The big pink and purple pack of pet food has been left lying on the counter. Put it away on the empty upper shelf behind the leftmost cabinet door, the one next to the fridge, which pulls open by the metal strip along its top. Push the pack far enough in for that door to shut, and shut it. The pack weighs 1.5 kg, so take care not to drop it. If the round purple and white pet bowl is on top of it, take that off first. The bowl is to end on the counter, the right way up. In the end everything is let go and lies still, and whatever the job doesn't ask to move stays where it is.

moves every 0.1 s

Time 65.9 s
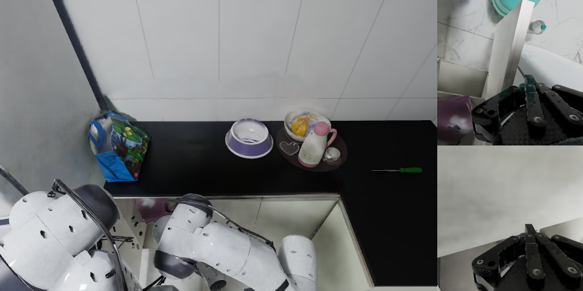C548 R483811387476546586513589456000e481664318 L372764337484599500408485465000e433609294

R507498498 L499502500
R508499497500502500500 L498502499
R508499497 L498502499
R505499499
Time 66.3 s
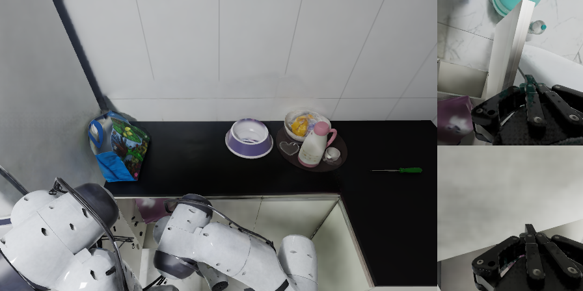C548 R486811387478546586512589456000e481664318 L372764337484599500408485465000e432609295

R502498500
hold
hold
hold
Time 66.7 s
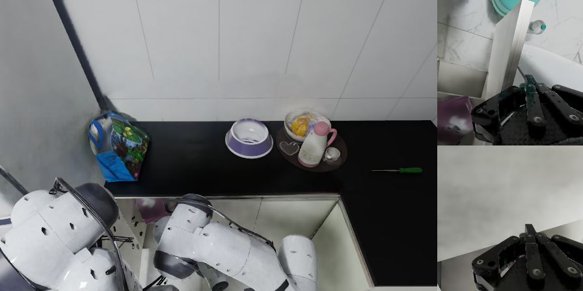C548 R486811387478546586512589456000e481664318 L372765337483599500408484465000e432610295

hold
hold
hold
hold
hold
